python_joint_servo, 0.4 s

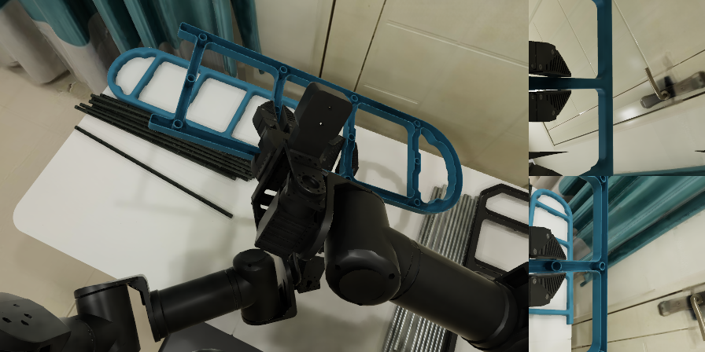R joints -57 -18 73 -118 -97 4 -76, 461 151 356, 73 43 -53, 24 -89 -38, 16. L joints -10 10 -47 -81 148 10 -63, 492 29 286, 82 -1 57, -25 89 37, 17. Camera 150 28 888, 35 16 -92, 42 -91 0
right.servo_j([-1.002, -0.313, 1.274, -2.062, -1.695, 0.069, -1.327])
right.gripper.move(0.016)
left.servo_j([-0.169, 0.172, -0.816, -1.410, 2.576, 0.173, -1.105])
left.gripper.move(0.017)

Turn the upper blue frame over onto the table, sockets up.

right.servo_j([-1.001, -0.314, 1.274, -2.061, -1.697, 0.069, -1.328])
right.gripper.move(0.001)
left.servo_j([-0.176, 0.173, -0.816, -1.402, 2.573, 0.184, -1.113])
left.gripper.move(0.035)
